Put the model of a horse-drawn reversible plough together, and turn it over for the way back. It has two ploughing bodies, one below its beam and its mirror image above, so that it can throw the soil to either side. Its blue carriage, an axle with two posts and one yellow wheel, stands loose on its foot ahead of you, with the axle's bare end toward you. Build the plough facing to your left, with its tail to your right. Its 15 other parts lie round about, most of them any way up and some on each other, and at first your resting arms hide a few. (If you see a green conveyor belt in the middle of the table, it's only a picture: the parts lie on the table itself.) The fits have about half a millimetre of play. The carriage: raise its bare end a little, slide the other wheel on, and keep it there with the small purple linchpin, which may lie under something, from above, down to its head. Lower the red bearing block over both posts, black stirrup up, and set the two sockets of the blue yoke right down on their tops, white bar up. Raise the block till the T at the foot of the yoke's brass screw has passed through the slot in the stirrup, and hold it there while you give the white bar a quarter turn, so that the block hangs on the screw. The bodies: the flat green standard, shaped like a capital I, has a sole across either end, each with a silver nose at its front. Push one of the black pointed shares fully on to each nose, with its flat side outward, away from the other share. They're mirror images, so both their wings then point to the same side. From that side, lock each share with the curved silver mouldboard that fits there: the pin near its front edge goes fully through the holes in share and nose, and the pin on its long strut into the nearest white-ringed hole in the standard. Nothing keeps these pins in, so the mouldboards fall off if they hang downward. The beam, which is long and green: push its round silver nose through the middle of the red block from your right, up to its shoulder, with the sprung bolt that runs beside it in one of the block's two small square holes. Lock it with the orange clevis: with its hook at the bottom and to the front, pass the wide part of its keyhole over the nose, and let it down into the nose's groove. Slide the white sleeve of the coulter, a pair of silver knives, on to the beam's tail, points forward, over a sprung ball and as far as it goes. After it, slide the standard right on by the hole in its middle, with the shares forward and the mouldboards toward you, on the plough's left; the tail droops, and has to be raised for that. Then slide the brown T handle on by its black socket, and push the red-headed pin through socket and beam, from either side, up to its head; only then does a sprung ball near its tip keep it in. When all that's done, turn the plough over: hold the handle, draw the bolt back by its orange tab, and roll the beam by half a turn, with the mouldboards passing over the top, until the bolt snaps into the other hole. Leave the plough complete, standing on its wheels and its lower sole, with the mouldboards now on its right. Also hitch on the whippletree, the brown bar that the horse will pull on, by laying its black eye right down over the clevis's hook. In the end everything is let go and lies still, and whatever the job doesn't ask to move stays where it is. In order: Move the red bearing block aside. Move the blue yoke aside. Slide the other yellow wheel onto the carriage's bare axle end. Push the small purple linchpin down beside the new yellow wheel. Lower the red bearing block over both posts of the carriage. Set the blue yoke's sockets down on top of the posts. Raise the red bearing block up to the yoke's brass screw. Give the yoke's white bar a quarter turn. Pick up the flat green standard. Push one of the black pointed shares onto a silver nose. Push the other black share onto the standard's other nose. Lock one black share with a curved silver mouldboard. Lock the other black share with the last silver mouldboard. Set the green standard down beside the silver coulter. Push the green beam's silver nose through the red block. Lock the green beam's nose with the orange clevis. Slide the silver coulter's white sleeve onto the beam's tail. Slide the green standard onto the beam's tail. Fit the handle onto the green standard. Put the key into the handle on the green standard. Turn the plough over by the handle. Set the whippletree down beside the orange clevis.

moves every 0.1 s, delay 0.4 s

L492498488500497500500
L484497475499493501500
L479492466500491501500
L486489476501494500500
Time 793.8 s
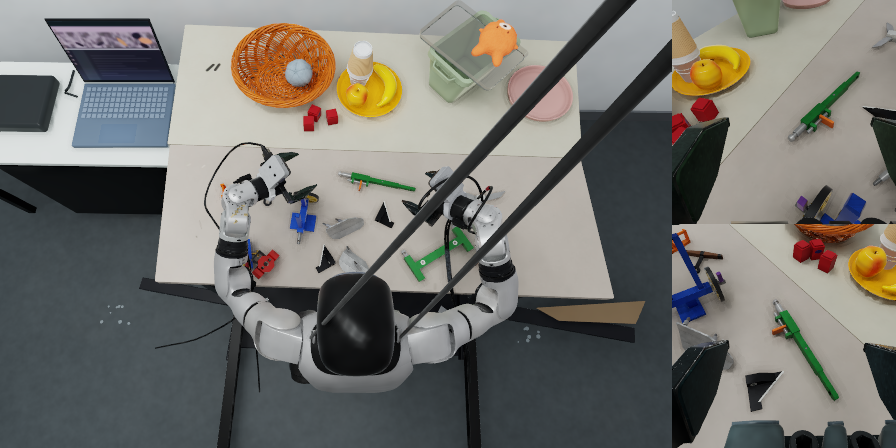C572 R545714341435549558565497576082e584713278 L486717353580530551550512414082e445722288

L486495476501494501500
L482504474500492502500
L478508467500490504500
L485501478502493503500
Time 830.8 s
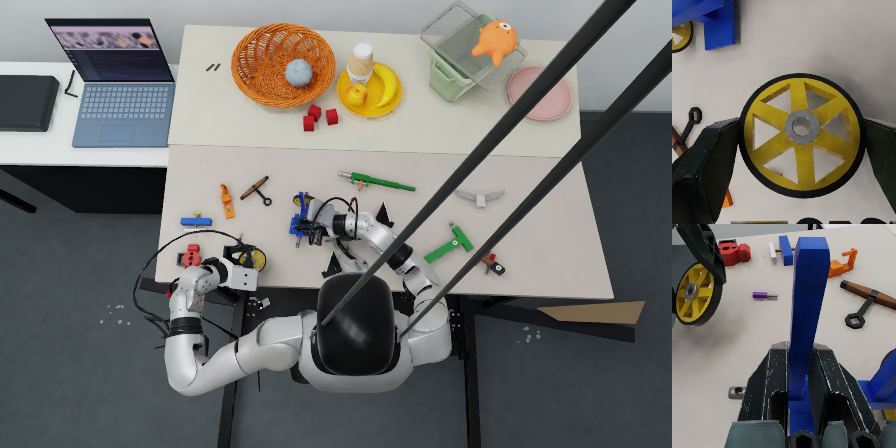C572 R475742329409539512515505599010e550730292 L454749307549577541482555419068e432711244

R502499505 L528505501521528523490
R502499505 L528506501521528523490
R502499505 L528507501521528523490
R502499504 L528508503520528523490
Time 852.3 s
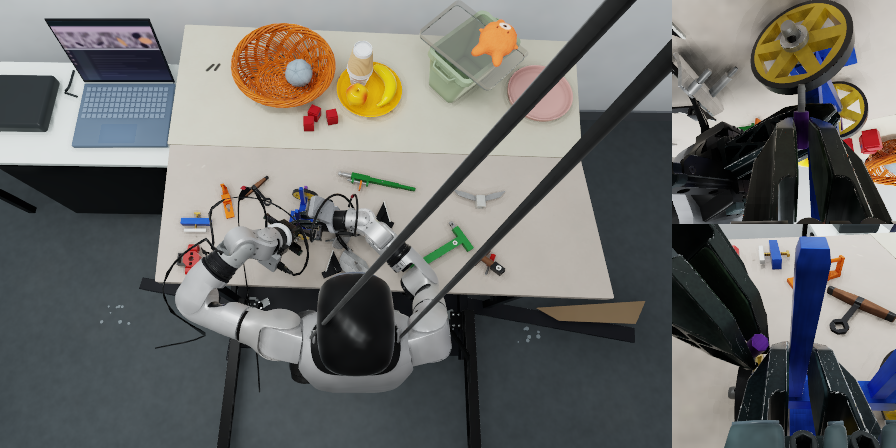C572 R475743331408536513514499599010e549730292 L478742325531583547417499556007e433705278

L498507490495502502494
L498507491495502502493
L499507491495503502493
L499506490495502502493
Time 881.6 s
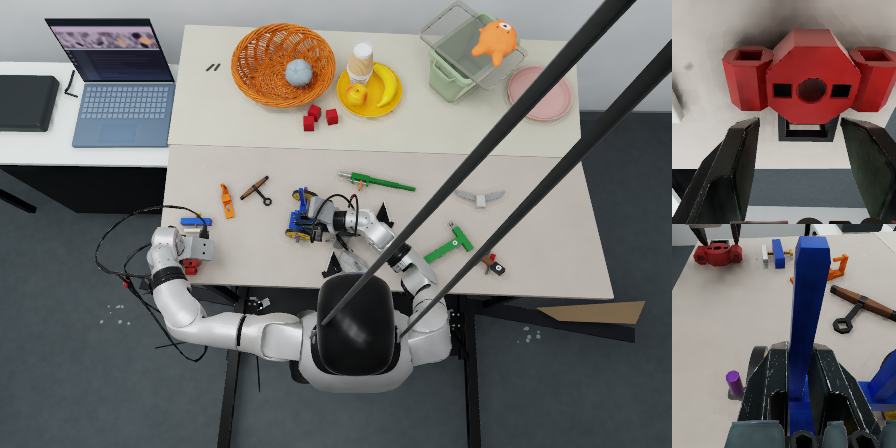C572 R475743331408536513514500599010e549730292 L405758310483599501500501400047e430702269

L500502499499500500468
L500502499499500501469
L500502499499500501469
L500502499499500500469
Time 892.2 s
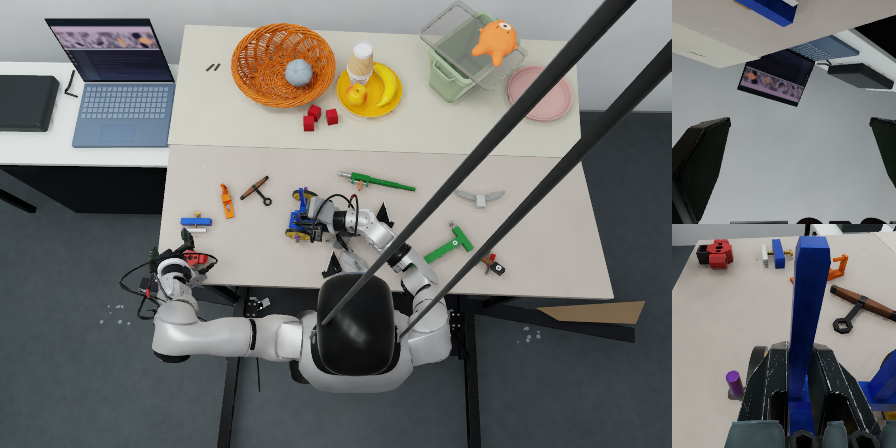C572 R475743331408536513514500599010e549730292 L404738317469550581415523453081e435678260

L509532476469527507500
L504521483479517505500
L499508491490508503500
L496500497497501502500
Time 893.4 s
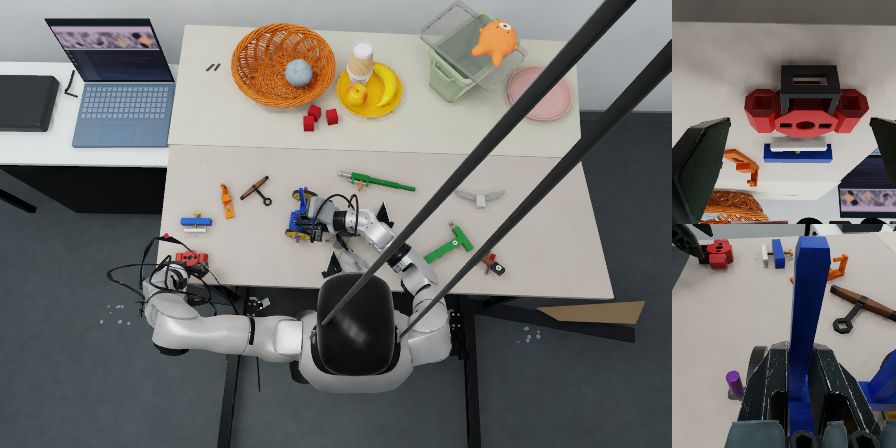C572 R475743331408536513514500599010e549730292 L412754306501587550400500502081e434680263

L496500504501499501500
L497500503
hold
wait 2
L501501502
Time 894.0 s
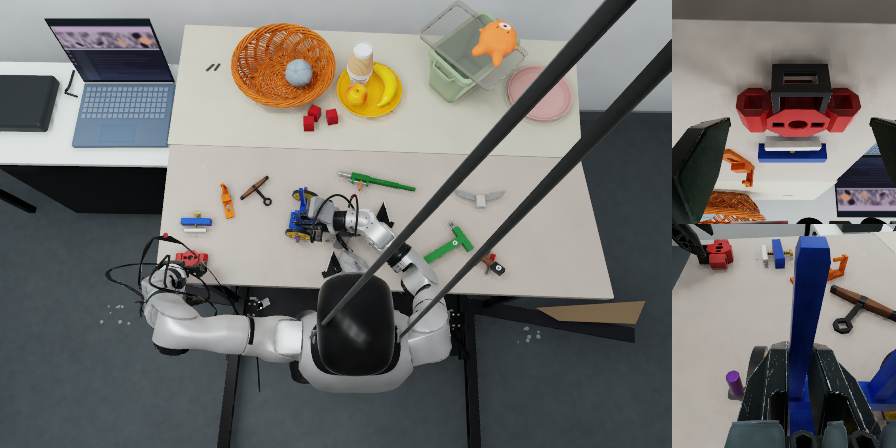C572 R475743331408536513514500599010e549730292 L410754306500587550400499501081e434681263

L501502502
L501504503
L501504503
L501504503
L500504504
L500505504
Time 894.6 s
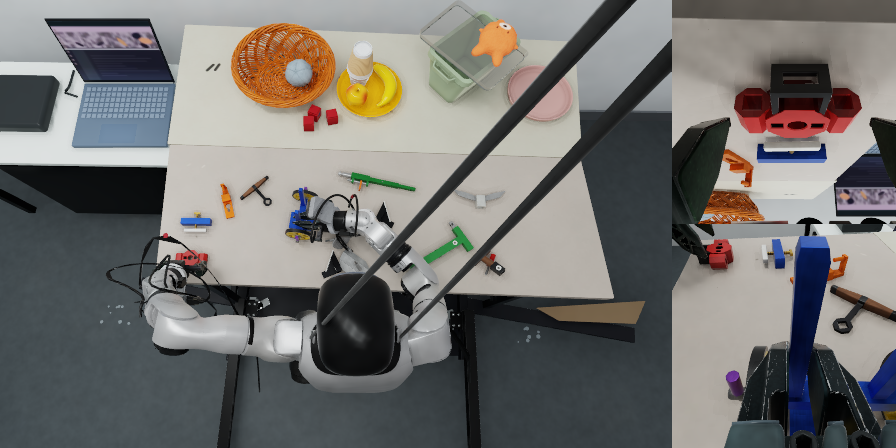C572 R475743331408536513514500599010e549730292 L410755307499587550400499500081e434681263

L500506505
L501505505
L501506506
L501506506
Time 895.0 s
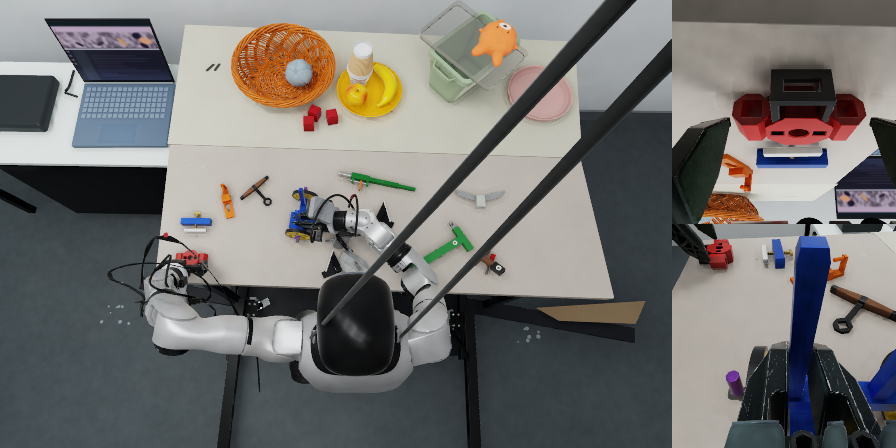C572 R475743331408536513514500599010e549730292 L410757307499587550400499500081e433683263

L501506506
L500503504500501500460
L500500503500501500460
L501499502500501500460
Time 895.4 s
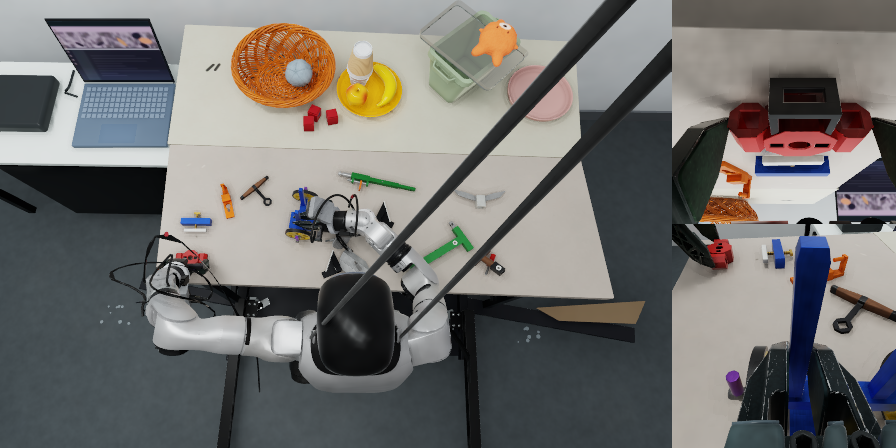C572 R475743331408536513514500599010e549730292 L410759309500587550400499500081e432685263

L501499502501500500460
L501499502501500500460
L502499502
L502500501
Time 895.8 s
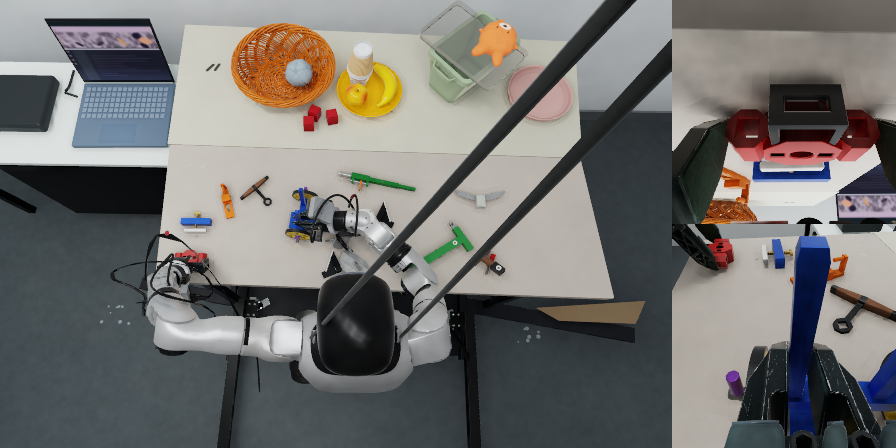C572 R475743331408536513514500599010e549730292 L410760309499587550400499500078e432687263

hold
hold
hold
hold
R501500499500496500491 L501486500499499499490
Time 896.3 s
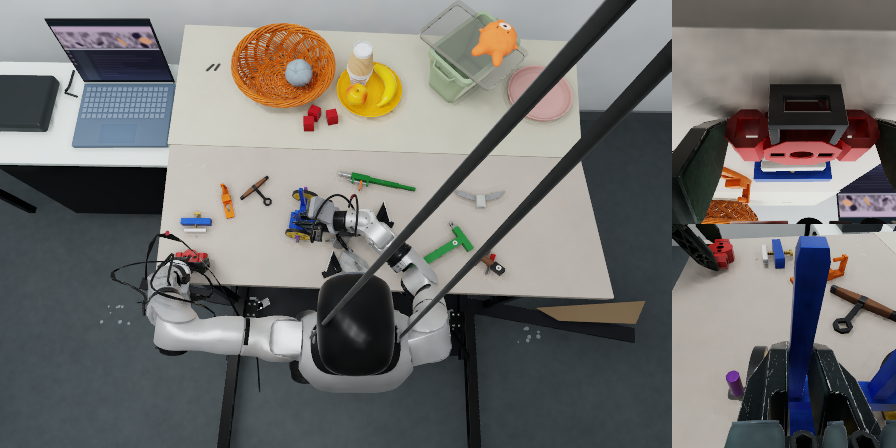C572 R475743331408536513514500599010e549730292 L410760310499587550400499501078e432687263

R502500499500492500491 L503473501
R502500499500489500491 L518466506491491490490
R503500499500489500491 L535469510485483482490
R503500498500489500491 L547470514480478476490
R503500498500489500491 L547467515479476476490
R502500498500488501491 L550464515479476474490
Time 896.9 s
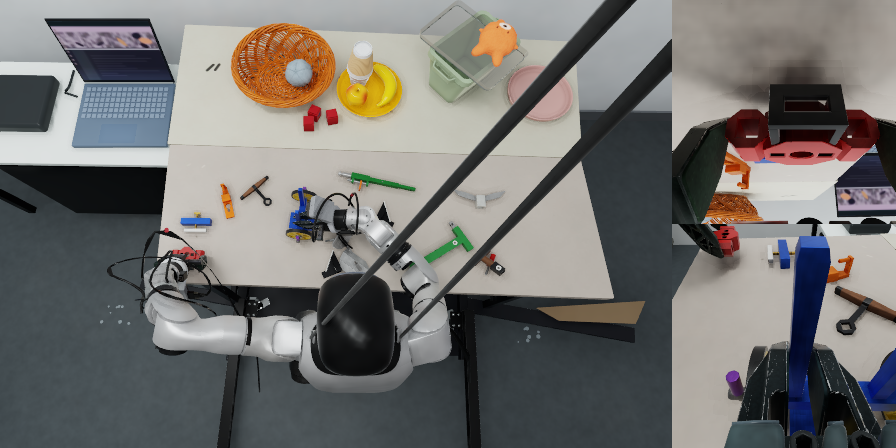C572 R475743331407536508509500600010e549729293 L410754310498587549400499499078e433684263

R502500498500488501491 L551463507476480474490
R502500499500492500491 L548472496472482474490
R502500499500496500491 L546482497469478473490
L552478507470473470490
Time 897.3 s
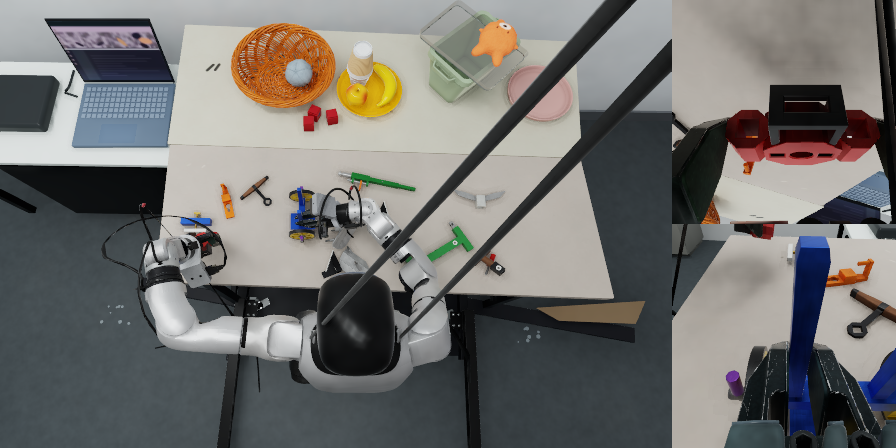C572 R476743331407536496495500600010e548726296 L424744318511593534407522470078e431689266

L556475511470471467490
L557477511471474468490e508491515
L553479514476477472490e508491513
L550481516477477474490
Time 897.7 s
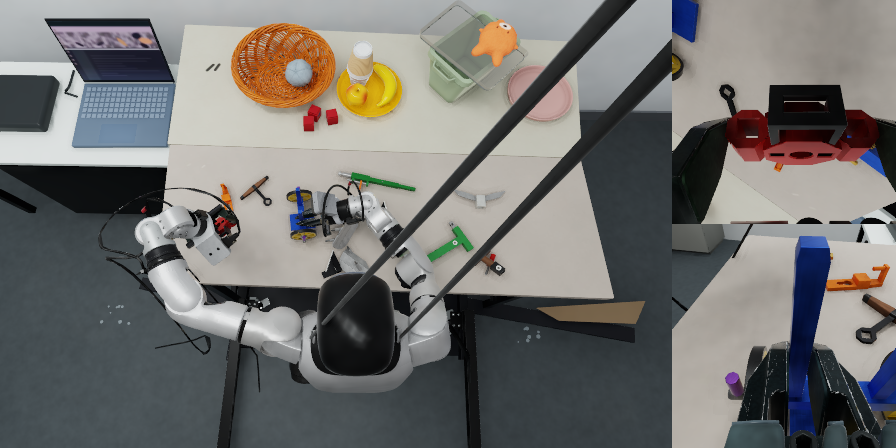C572 R476743330407535488487500599010e545724297 L438733322527595518423533445078e433691277

L549484516477476474490
L551481519479477474490
L551479519480477474490
L551480519480478474490
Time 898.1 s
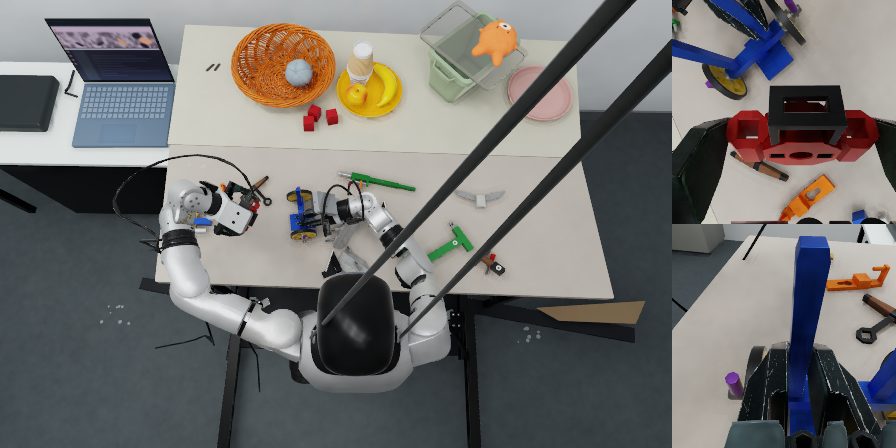C572 R476743330407535488487500599010e545724297 L456725327555583504458532415078e436689282

L551481518480478475490
L537494513487486483490
L522506507494494490490
L511506503500499495490
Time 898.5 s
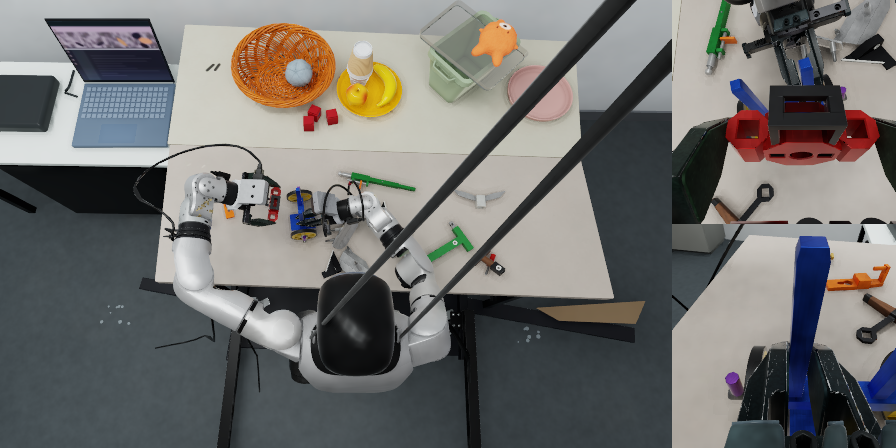C572 R476743330407535488487500599010e545724298 L471720333576565505494515401078e437688285

L509499502503501497490
L507495501503501498490
L507495501502502498490
L506495501502502499490
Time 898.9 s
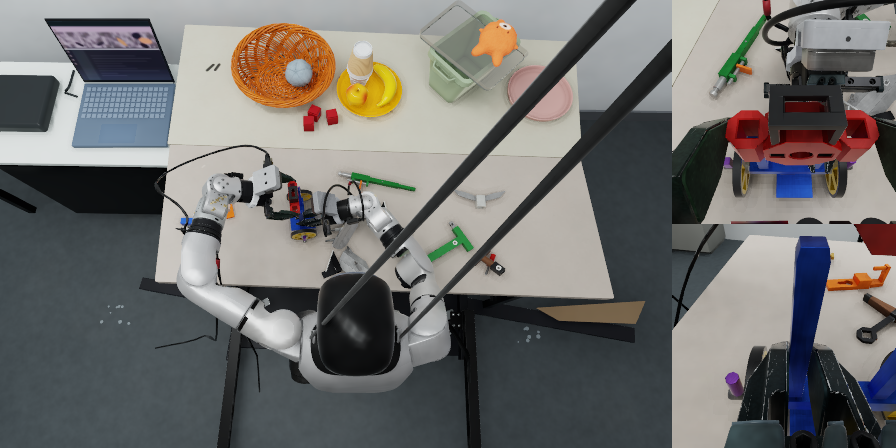C572 R477743330407535488487500599010e545724298 L481721337585552510513498401078e438689286

L506495501
L504495501
L504495500
L503495500
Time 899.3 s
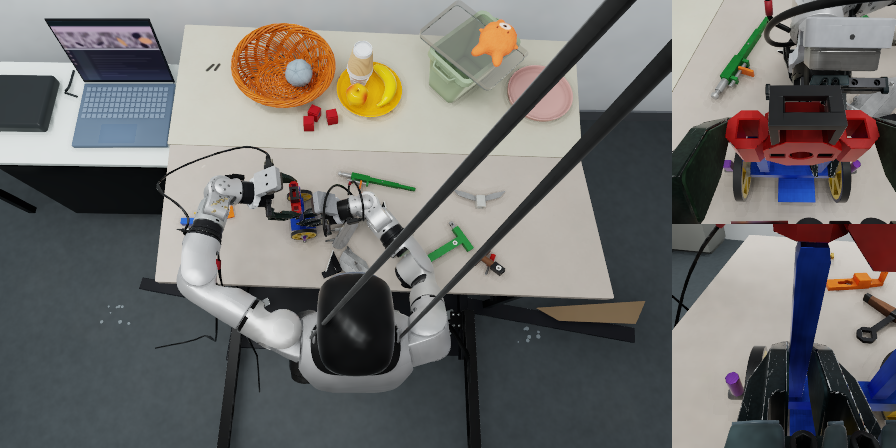C572 R477743330407535488487500599010e545724298 L481722337585551511513499401078e438689286

L502497500
hold
hold
hold
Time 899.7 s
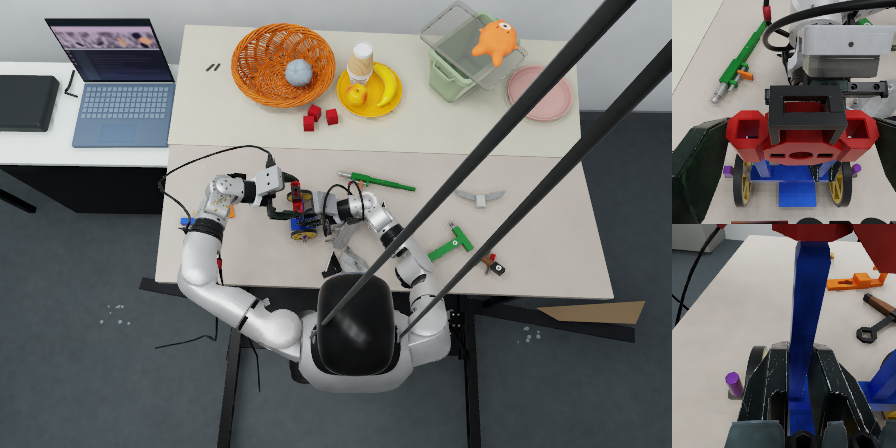C572 R477743330407535488487500599010e545724298 L482721337586551510512499401078e438689287

L501501501
L502503501500500499490
L501503501
hold
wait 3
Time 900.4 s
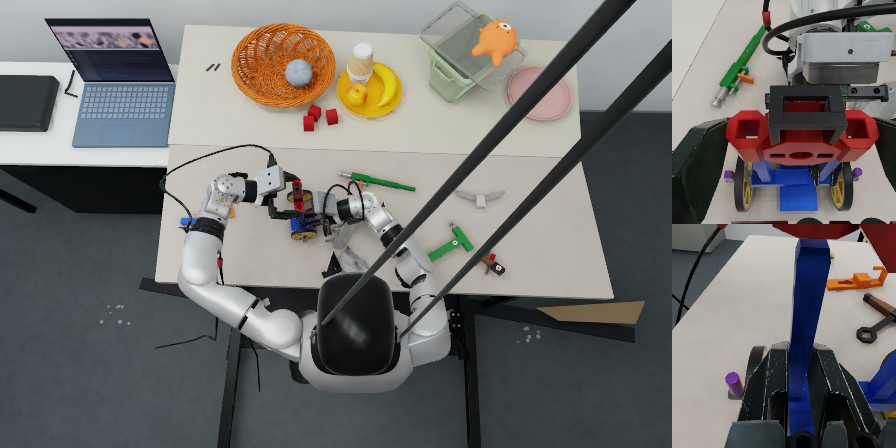C572 R477743330407535488487500599010e545724298 L483721337586550510512500401078e439689287

hold
hold
hold
hold
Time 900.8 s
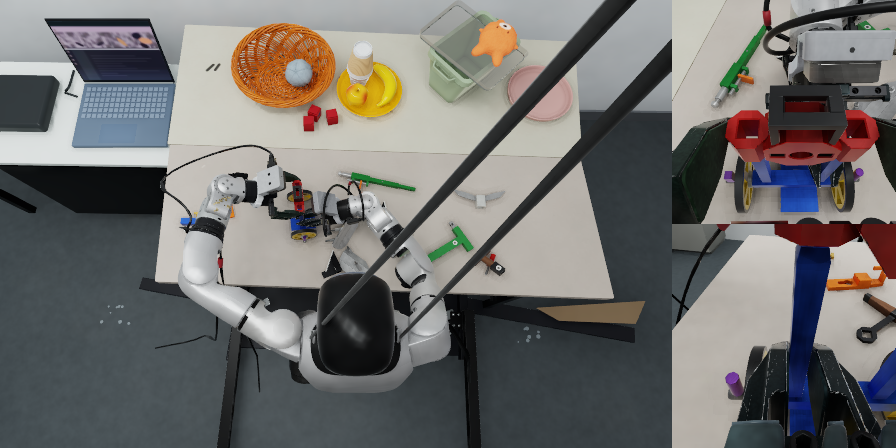C572 R477743330407535488487500599010e545724298 L483721337586550510512500401078e439690287

L500502500
L500503500
L500503500
L500502500
L500503500
L500503500
L500504500
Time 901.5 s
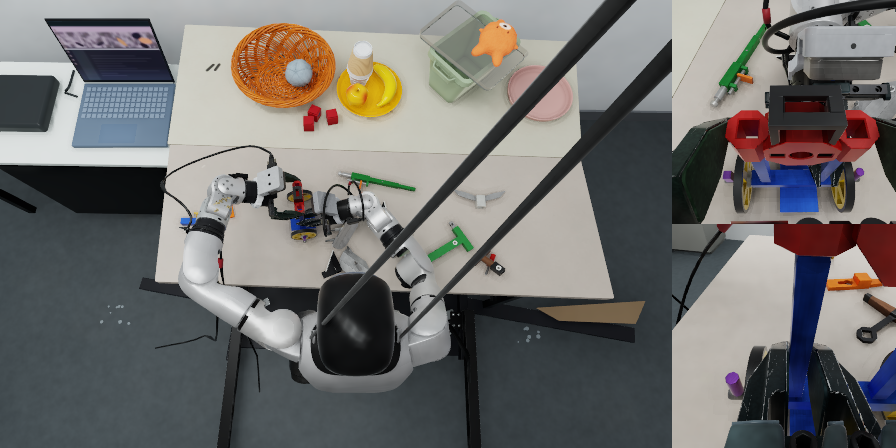C572 R477743330407535488487500599010e545724298 L483722337586550510512500401078e439690287

L499504500
L499504500
L500504500
L500504500
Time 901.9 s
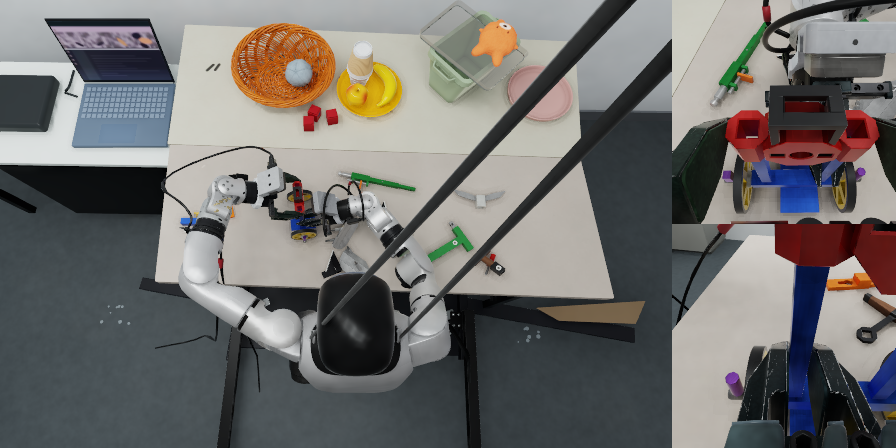C572 R477743330407535488487500599010e545724298 L483722337586549510512500401078e439690287

L500504500
L500504500
L500504500
L500504500
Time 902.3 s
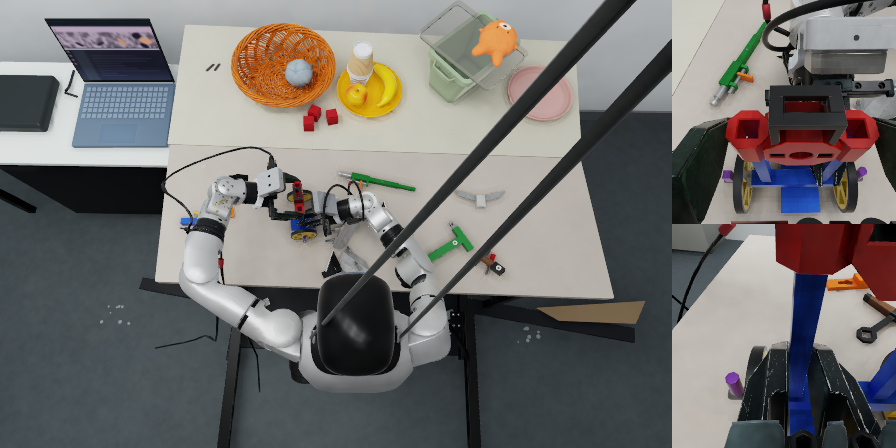C572 R477743330407535488487500599010e545724298 L483723337587549510512500401078e439691287

L500504500
L500504500
L499503500
L499503500
L499502500
L498501501
L499501502
L500501502
L501501501
L501501499
hold
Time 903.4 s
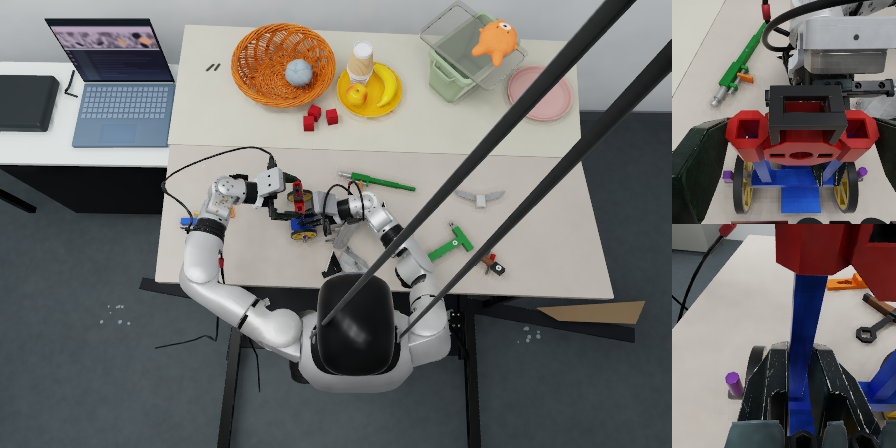C572 R477743330407535488487500599010e545724298 L483723337587549510511501401078e439691288

L500500498
L499499498
L498499498
L497499499
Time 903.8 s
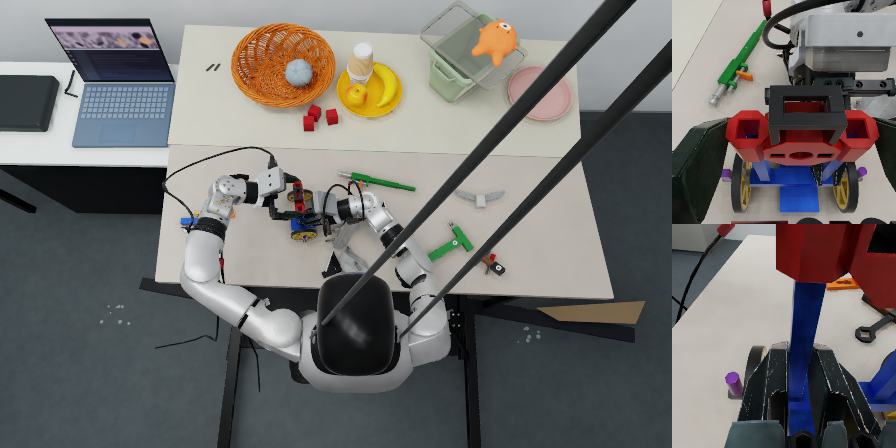C572 R477743330407535488487500599010e545724298 L483724338586549510512500401078e439691288

L497499500
L497499501
L498499502
L499500501
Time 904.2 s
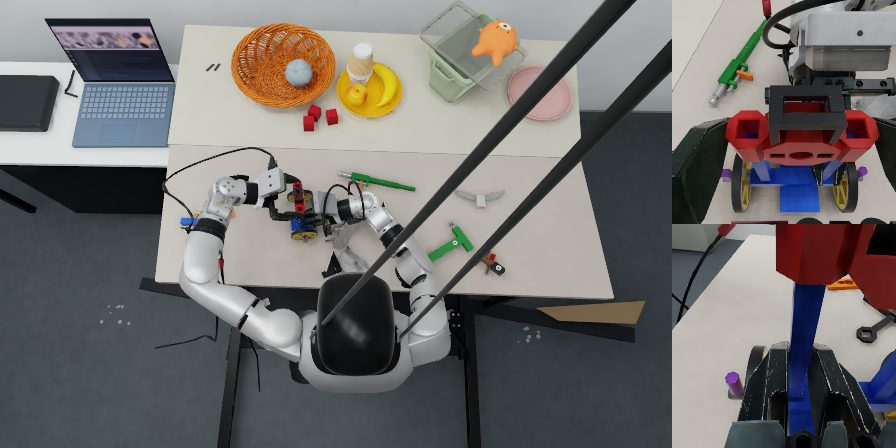C572 R477743330407535488487500599010e545724298 L483724337586549510512500401078e439691287

hold
L499500500
L500501500
hold
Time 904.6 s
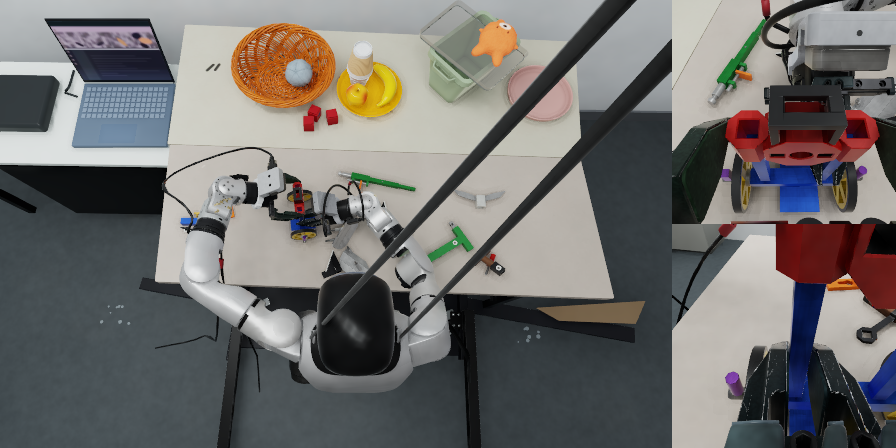C572 R476743330407535488487500599010e545724298 L483724337586549510511499401078e439691288

hold
hold
hold
L499503500
L499506500500500499490
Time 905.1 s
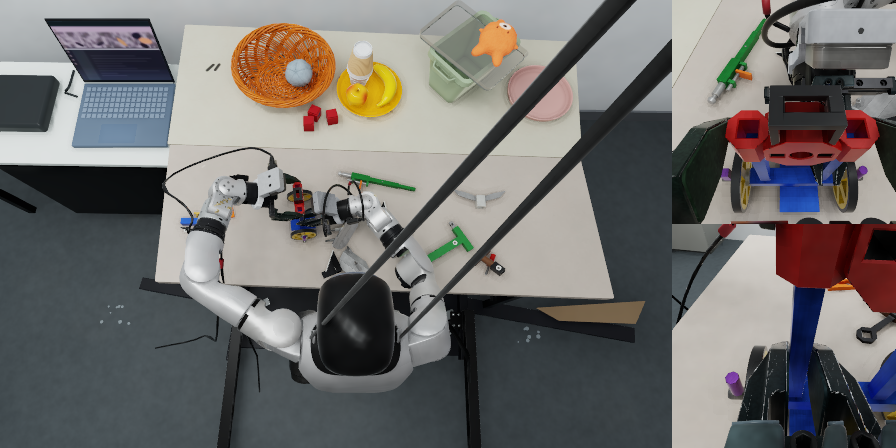C572 R476743330407535488487500599010e545724298 L483724337586549510512499401078e439691288

L499506500
L499506501
L500506501
L500507500
L499507500
